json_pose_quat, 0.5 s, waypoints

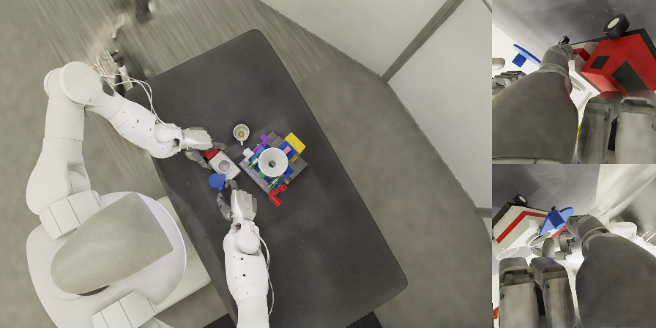R 361 39 126, -25 60 -76, -92 -39 0, 26, tips -48 -80 195, -44 -111 194, -23 -77 97, -4 -81 91, 15 -88 82. L 392 160 73, 13 -57 -81, 97 22 0, 66, tips -52 61 200, -52 141 199, -21 75 100, -1 76 94, 18 83 84. Camera 385 -87 1322, 8 14 -99, 87 -50 0
{"right": {"position": [0.361, 0.039, 0.126], "rotation": [0.191, -0.783, 0.517, 0.287], "gripper": 0.026, "thumb": [-0.048, -0.080, 0.195], "index": [-0.044, -0.111, 0.194], "middle": [-0.023, -0.077, 0.097], "ring": [-0.004, -0.081, 0.091], "little": [0.015, -0.088, 0.082]}, "left": {"position": [0.392, 0.160, 0.073], "rotation": [0.241, 0.592, 0.745, -0.191], "gripper": 0.066, "thumb": [-0.052, 0.061, 0.200], "index": [-0.052, 0.141, 0.199], "middle": [-0.021, 0.075, 0.100], "ring": [-0.001, 0.076, 0.094], "little": [0.018, 0.083, 0.084]}}

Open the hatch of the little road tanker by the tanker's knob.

{"right": {"position": [0.405, -0.021, 0.173], "rotation": [0.263, -0.622, 0.566, 0.473], "gripper": 0.028}, "left": {"position": [0.412, 0.129, 0.091], "rotation": [0.221, 0.576, 0.758, -0.212], "gripper": 0.023}}
